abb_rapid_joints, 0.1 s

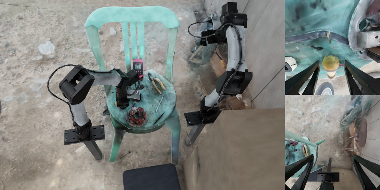R joints -13 77 97 -84 -7 -11, 273 -373 299, 45 2 -89, -1 -100 -3, 98. L joints -56 97 55 -49 0 37, 150 106 19, -1 1 -100, -100 7 1, 61. Camera -434 94 1055, 51 -9 -86, -16 -99 1
T_ROB_R: MoveAbsJ [-13.0,77.0,97.4,-84.4,-7.0,-10.7], vmax, fine, tool0;
T_ROB_R: g_MoveTo 98.2;
T_ROB_L: MoveAbsJ [-56.2,96.7,54.7,-49.0,-0.3,37.4], vmax, fine, tool0;
T_ROB_L: g_MoveTo 60.8;

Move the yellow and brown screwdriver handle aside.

T_ROB_L: MoveAbsJ [-56.1,96.5,54.5,-48.7,-0.2,37.3], vmax, fine, tool0;
T_ROB_L: g_MoveTo 60.0;
